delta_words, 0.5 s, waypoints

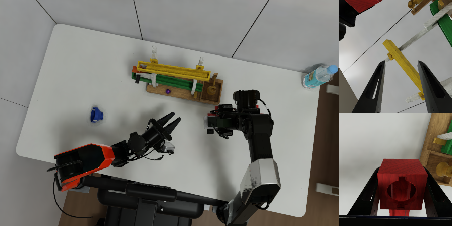R 168 908 138, -48 86 18, -2 -21 98, 46. L 23 897 146, 76 3 65, -46 74 50, 44. Camera 1047, 1 98 18, 100 -1 0

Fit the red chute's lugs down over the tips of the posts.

R left 121 up 57 away 54 tipaway 2 cw 26 tipleft 16 close 46 L right 0 open 1
